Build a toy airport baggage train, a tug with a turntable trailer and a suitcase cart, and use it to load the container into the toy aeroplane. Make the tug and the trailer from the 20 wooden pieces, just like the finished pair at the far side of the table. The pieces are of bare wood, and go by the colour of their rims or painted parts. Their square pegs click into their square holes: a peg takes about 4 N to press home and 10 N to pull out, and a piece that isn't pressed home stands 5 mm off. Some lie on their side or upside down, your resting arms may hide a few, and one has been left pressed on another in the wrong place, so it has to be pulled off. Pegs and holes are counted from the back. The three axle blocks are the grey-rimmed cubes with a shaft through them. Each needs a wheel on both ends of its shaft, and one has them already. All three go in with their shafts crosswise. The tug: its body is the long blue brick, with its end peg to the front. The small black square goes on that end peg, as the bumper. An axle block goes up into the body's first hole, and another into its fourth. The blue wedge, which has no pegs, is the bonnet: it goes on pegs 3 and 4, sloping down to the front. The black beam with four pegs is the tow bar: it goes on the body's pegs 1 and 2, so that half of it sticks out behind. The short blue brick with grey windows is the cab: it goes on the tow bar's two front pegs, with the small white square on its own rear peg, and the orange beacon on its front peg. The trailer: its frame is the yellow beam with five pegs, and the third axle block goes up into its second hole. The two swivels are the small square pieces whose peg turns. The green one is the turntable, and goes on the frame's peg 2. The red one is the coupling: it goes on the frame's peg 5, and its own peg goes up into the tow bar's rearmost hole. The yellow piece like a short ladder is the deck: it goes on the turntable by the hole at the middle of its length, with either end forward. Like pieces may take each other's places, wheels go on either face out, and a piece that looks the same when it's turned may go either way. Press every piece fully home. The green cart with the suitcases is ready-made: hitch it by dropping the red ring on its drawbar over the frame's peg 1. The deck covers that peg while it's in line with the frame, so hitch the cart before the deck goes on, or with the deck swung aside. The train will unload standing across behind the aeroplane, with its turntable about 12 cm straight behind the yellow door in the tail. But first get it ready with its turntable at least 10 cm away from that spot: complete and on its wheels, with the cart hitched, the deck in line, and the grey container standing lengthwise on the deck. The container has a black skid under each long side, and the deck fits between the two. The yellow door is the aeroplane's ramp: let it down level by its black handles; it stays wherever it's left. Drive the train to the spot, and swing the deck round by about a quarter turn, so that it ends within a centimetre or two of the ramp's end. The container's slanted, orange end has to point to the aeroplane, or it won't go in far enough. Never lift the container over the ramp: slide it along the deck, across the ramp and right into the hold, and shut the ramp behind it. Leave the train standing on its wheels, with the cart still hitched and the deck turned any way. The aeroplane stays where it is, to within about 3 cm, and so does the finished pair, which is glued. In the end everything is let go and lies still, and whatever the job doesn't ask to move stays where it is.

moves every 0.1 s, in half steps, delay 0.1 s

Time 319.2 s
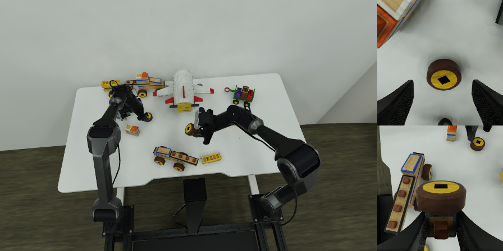C561 R506707358438578511514497599031 L441740403521597513453499588069

L510524508
L511524505
L509524503
L509524503
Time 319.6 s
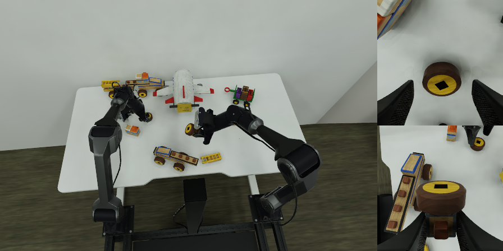C561 R506707358438578511514497599031 L441744404521597514452498588069

L508524502
L508524502
L508520502
L508514502
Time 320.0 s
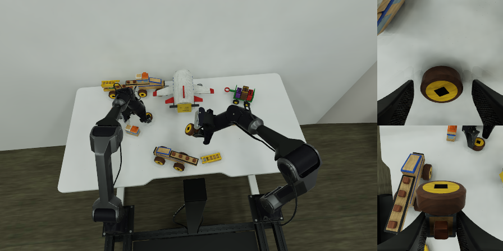C561 R506707358438578511514497599031 L442747405521597514452498588069

L507510500
L507506500
L506506501
L504506499502502499460
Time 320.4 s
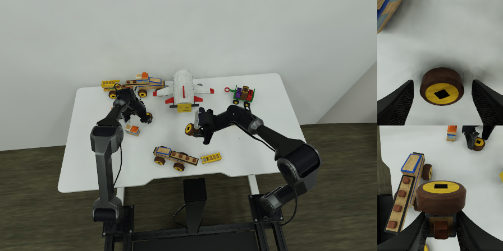C561 R506707358438578511514497599031 L442747405521597514452498588069

L504506499502502499460
L504504499502502499460
L504504499500502500460
L504504499500502500460
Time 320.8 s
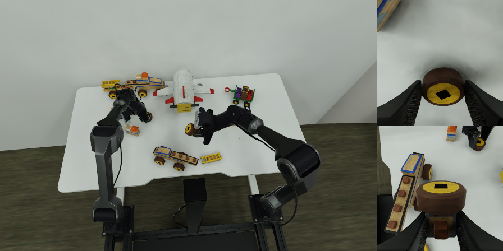C561 R506707358438578511514497599031 L442748405521597514452498588051

L503504498500502500460
L502504499
L502502499
hold
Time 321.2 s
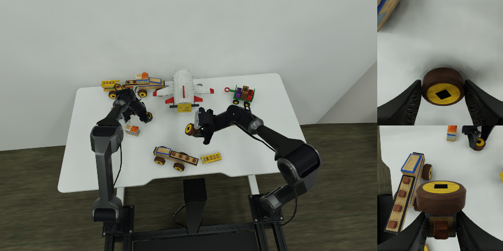C561 R506707358438578511514497599031 L442748405521597515453497588051

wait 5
R495494503492508503490 L499472498
R490486507485514503490 L495442496
R488484508486514504490 L495440496501500502490
R487484509486516504490 L494416492508508504490
